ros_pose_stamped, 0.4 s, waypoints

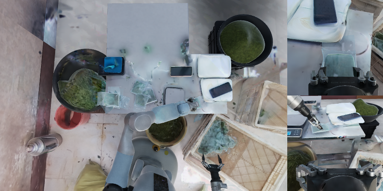R 297 -336 133, 78 20 -59, 26 -97 1, 104. L 614 -155 19, 33 -47 -82, -82 -57 0, 64. Camera 420 199 1253, 9 5 -99, 35 -94 -1
right_pose: {position: {x: 0.2974, y: -0.3357, z: 0.1335}, orientation: {x: -0.885, y: -0.117, z: -0.447, w: 0.055}}
right_gripper: {position: 0.1036}
left_pose: {position: {x: 0.6139, y: -0.1553, z: 0.0190}, orientation: {x: 0.846, y: -0.441, z: 0.266, w: 0.138}}
left_gripper: {position: 0.0644}

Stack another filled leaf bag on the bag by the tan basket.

left_pose: {position: {x: 0.6138, y: -0.1566, z: 0.0177}, orientation: {x: 0.846, y: -0.441, z: 0.266, w: 0.140}}
left_gripper: {position: 0.0902}
